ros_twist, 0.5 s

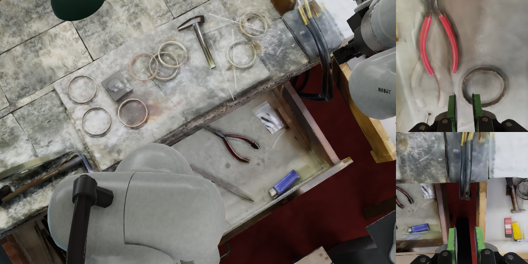R 384 -338 128, 17 0 -98, 0 -100 0, 24. L 304 114 -164, 7 -1 -100, 100 -1 7, 21. Camera 157 136 1275, 20 -11 -97, -49 -87 0

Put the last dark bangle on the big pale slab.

right_twist: {linear: {x: 0.001, y: 0.000, z: 0.000}, angular: {x: 0.00, y: 0.00, z: 0.00}}
right_gripper: {position: 0.024}
left_twist: {linear: {x: -0.004, y: 0.002, z: -0.014}, angular: {x: 0.00, y: 0.00, z: 0.00}}
left_gripper: {position: 0.021}
